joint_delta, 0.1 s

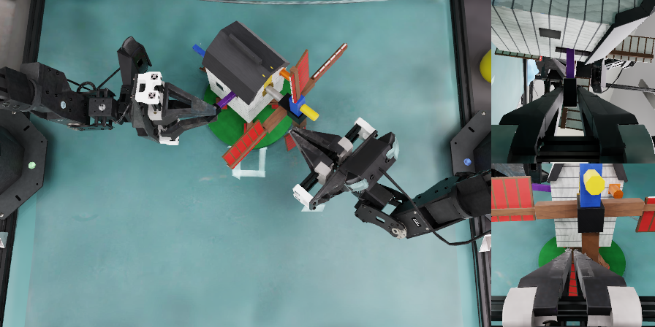R joints 23 14 49 -106 68 153, 28 -78 129, 67 72 -17, 73 -68 -1, 0. L joints 16 9 61 18 -75 -105, 52 58 158, -2 -100 3, 16 3 99, 12. Camera -165 -11 786, 22 2 -98, 1 -100 -2

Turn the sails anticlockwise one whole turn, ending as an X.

R478472548477499517500 L500500500500500500488
